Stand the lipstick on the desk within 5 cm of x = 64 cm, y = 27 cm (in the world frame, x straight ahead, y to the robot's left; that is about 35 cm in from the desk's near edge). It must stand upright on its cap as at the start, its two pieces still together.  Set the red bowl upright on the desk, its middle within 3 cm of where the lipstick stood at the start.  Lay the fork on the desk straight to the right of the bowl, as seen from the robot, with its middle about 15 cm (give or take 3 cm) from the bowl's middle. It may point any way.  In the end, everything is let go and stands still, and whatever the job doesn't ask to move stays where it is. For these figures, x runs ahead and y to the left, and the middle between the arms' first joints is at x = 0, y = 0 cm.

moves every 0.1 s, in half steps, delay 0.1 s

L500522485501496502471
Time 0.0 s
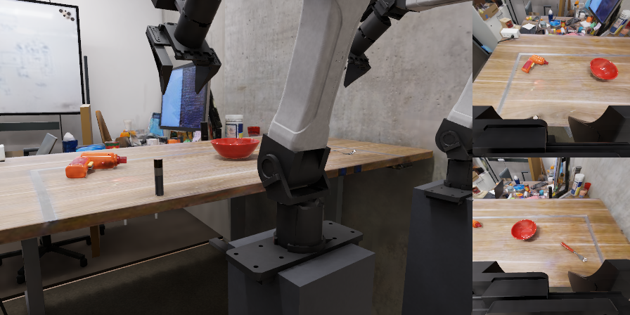C510 R573494501454563562581501559075 L471499429458568560581498559074

L499544470504492505471
L504574450502488504486
L506598436497486499508
L503592444495486498500
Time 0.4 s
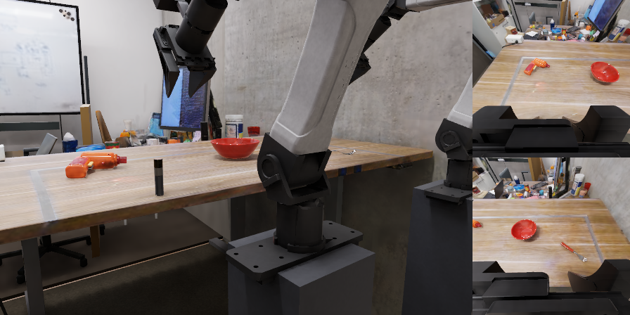C510 R573494501454563562581501559074 L470502426453562563579498561047

L503592444495486498500
L501588449497486499500
L502588446497486499500
L503570459494488496500
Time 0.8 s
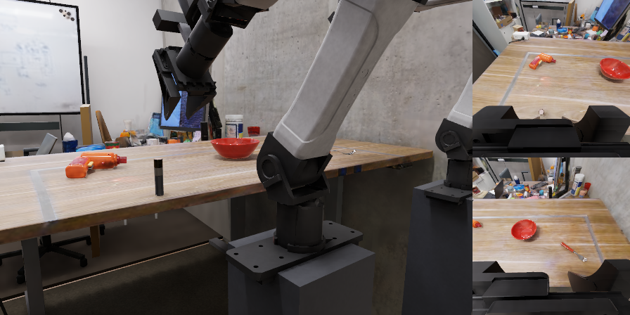C510 R573494501454563562581501559074 L470513419448559562576499565046

L502562466494492496500
L499556474497492497500
L502562471496492495500
L505562472493494494500
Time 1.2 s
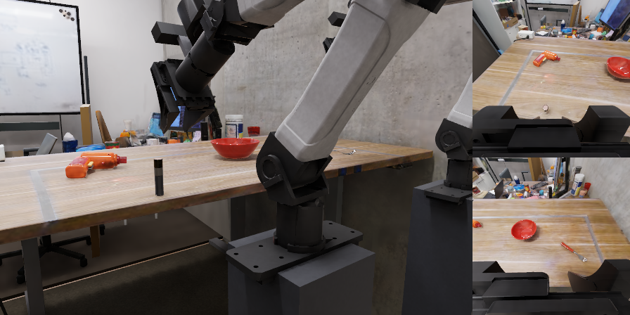C510 R573494501454563562581501559074 L469518416444557560573499568046

L504556474493496494500
L504550476495496494500
L505548478495498494500
L508548479493498494500
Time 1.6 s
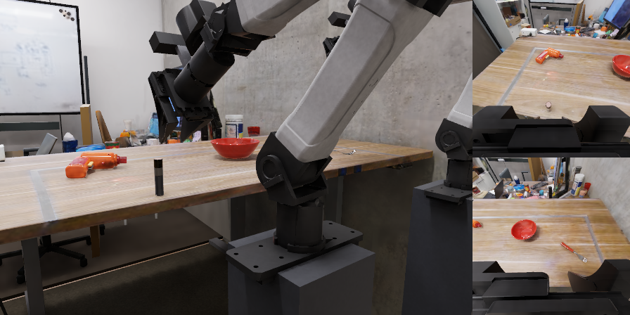C510 R573494501454563562581501559074 L468522413442557559571499570046

L509548481495500494500
L510544482495500494500
L510538484495500494500
L512534488493502494500
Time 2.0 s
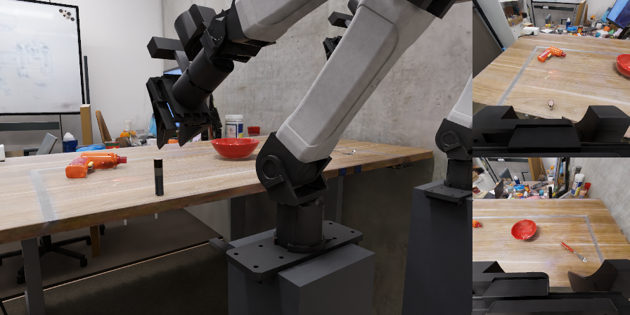C510 R573494501454563562581501559074 L468524412441557558570499571046

L511532491495502494500
L511532491495502494500
L511532491495502494500
L509528491496502495500
L506516495
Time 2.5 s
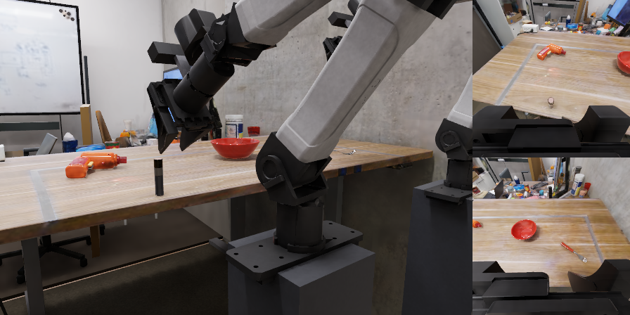C510 R573494501454563562581501559074 L469527411443559557570499571046

L504508498
hold
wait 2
R480516514493502503466 L484522514
R457534526488502508466 L471542529
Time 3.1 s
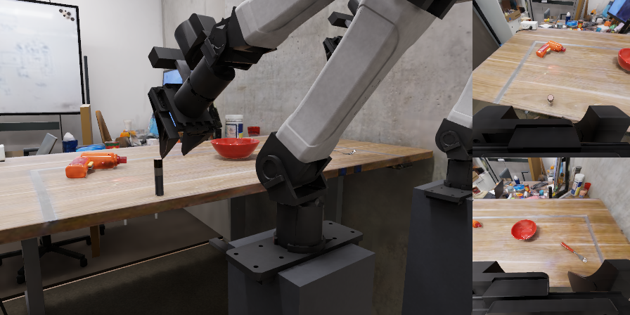C510 R572494501454563563581501559067 L469528411443558558571499571046

R450542530484504507480 L472556526494500496500
R444558528478502506500 L481566517490500492500
R437554526478502510500 L481556520493498494500
R428550531477502513500 L478554523496498495500
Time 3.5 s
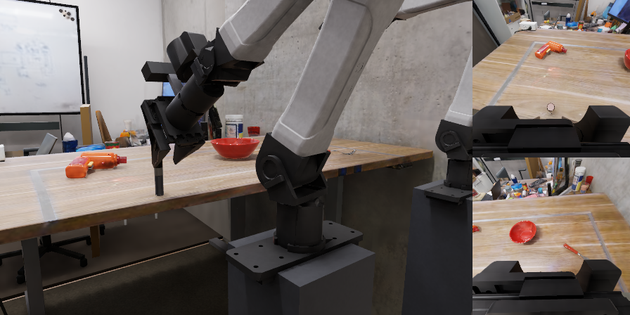C510 R566500507454565560583507556041 L463535416442557558571499571046

R443544519480500509500 L484546514496498495500
R441546520481500511500 L493540508493500494500
R436546523479502512500 L492530506496500495500
R426552530477502513500 L489528509
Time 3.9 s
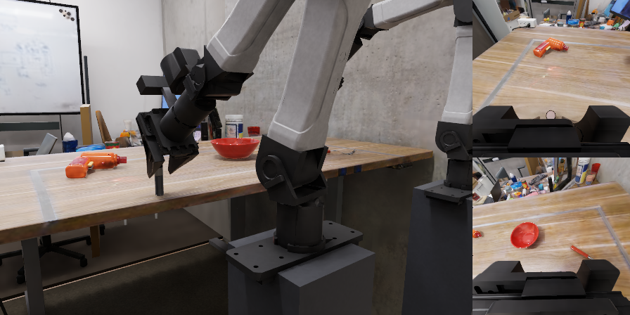C510 R558506512452568556583516553039 L460540419443558558571499571046

R440550519478500510500 L493524508
R440550519478500510500 L497518503
R435548521478502510500 L499510503
R426552530477502513500 L499508503
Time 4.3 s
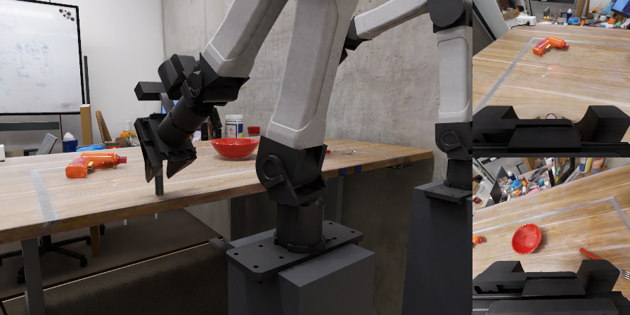C510 R549513518449570550583525550039 L459542420443559558571499571046

R439552517480500509500 L499508503
R441554516478500510500 L498508501
R435552521478500510500 L499506503
R427554527476502511500
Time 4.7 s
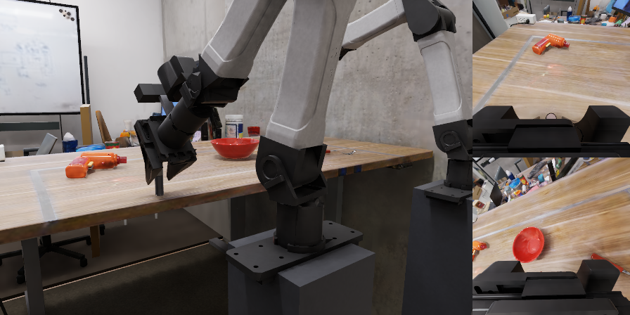C510 R540519523446571545583533546039 L460544420444560557571499571046

R439552517478500510500 L497498503
R448550511481500506500 L497496503
R451542509485500505500 L497494503
R453536508486500504500 L497494503
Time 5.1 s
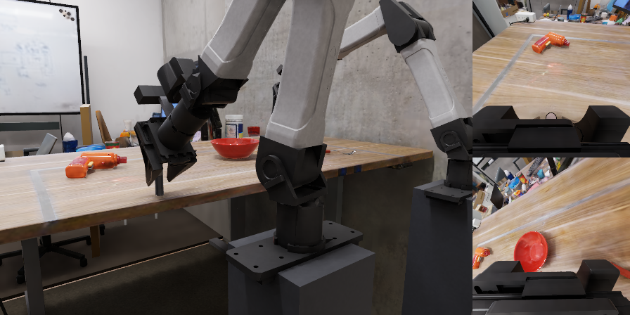C510 R532524529444572541581541541039 L460544420444560557571499571046

R460540503486498502500 L497494503
R469542499486498502500 L497494503
R474542496487498500500 L497494503
R478540495488498499500 L497494503
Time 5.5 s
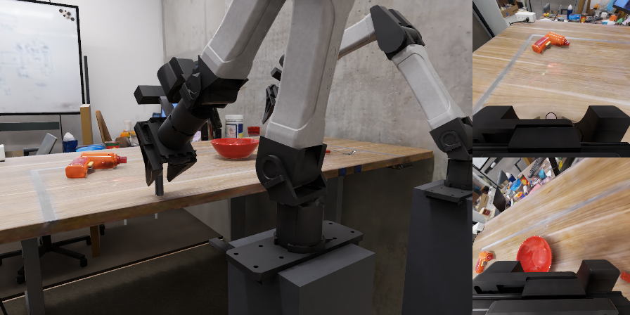C510 R526526532441571540580544540039 L460544420444560557571499571046

R478538495488498499500 L497494503
R478538495488498499500 L497496503
R478540495488498499500 L498496501
R482540490489498496500
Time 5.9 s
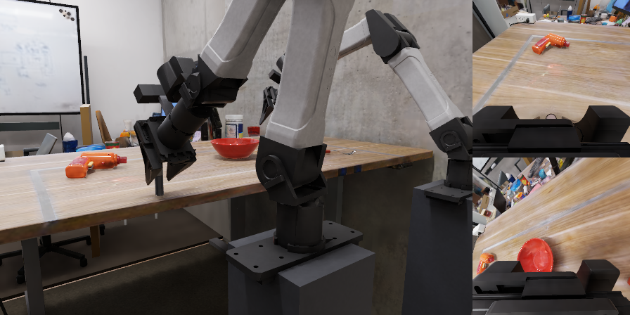C510 R524527533441570539580546539039 L459544420444560557571499571046

R487538486489498496500
R489534485489498496500
R490532487492498497500
R492534488492498497500
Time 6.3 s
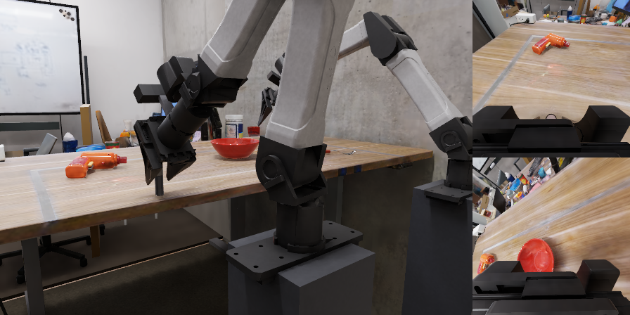C510 R523528533441571538580547538039 L459544420444560557571499571046

R492534488492496497500
R495532489492496497500
R497522493495498498500
R498506496
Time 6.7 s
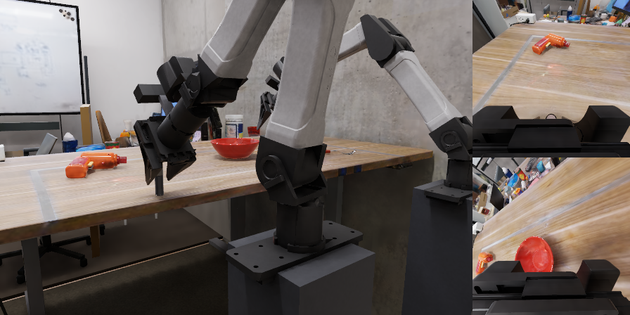C510 R522532532441573535580547537039 L459544420444560557571499571046

hold
R500496500
R500496500
hold
R500496500
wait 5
R485518507 L500500500500500500460
R471542513 L498500501500498500460
